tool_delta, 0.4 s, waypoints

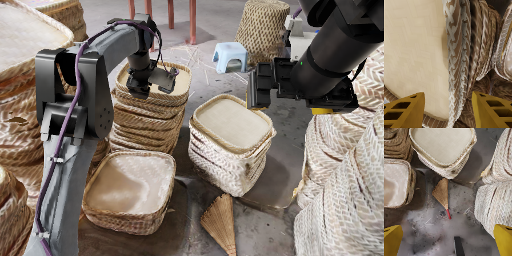R 172 236 323, 2 89 46, 100 0 -5, 93. L -136 413 640, -4 89 45, -17 44 -88, 47. Camera 786, 2 67 74, 100 -4 0

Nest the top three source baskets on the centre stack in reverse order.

R500500500 L500507510496501500499
